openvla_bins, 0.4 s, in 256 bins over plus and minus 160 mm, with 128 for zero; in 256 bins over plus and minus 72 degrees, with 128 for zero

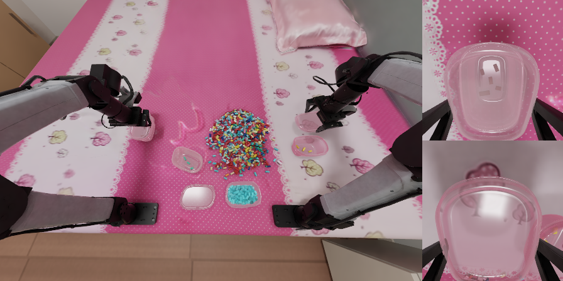R 433 -84 554, 6 40 92, 18 90 -40, 93. L -299 -72 540, 1 19 98, 100 3 -1, 86. Camera 552, 0 -40 -92

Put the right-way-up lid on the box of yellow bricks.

111 135 97 129 134 130 229 128 128 128 128 128 128 211
